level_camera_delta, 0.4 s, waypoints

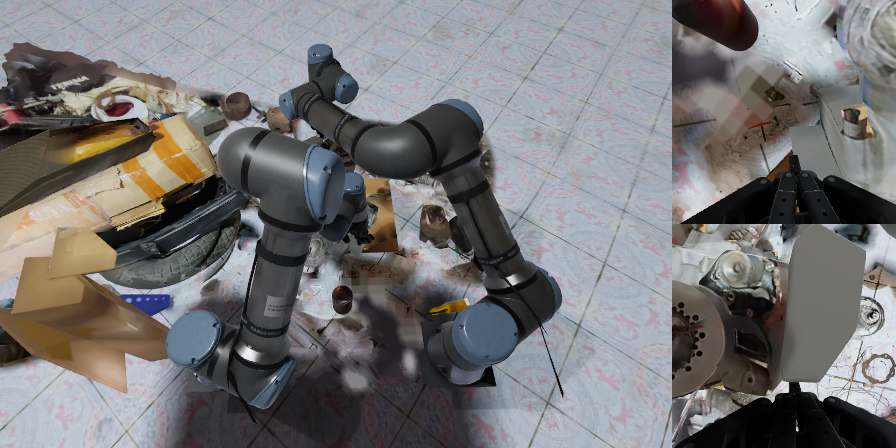R -68 926 918, -3 100 -7, -91 0 41, 0. L 64 1090 577, 12 99 -7, -66 13 74, 0. Camera 1206, -2 86 51, 100 2 0

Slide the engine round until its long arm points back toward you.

R487501495500495500501 L509496507501496500500
